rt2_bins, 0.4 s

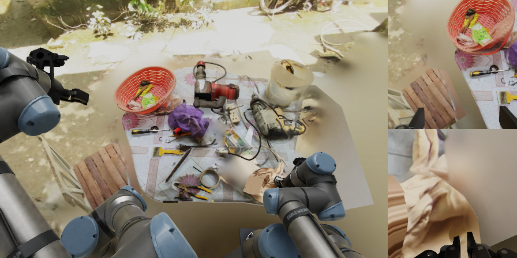R 218 -410 46, 3 6 -100, -56 -83 -6, 12. L 370 366 417, 45 -1 -89, 1 -100 1, 87. Camera -105 -34 973, 57 0 -82, 3 -100 1

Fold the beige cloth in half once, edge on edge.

0 129 129 130 124 130 128 255 128 128 128 128 128 128 1
